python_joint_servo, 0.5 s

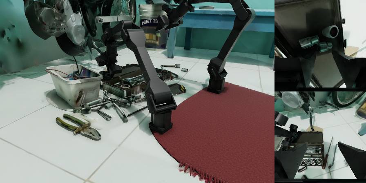R joints 1 71 74 -45 -1 1, 354 -217 289, 75 3 -66, 3 -100 -1, 86. L joints -20 139 121 -54 0 -92, 513 45 50, 29 -10 -95, 91 -29 31, 44. Camera -348 712 409, 64 -66 -40, -72 -70 0
right.servo_j([0.025, 1.232, 1.291, -0.777, -0.012, 0.012])
right.gripper.move(0.086)
left.servo_j([-0.348, 2.426, 2.112, -0.941, -0.003, -1.604])
left.gripper.move(0.044)

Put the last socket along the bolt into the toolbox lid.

left.servo_j([-0.348, 2.403, 2.167, -1.012, -0.001, -1.607])
left.gripper.move(0.028)
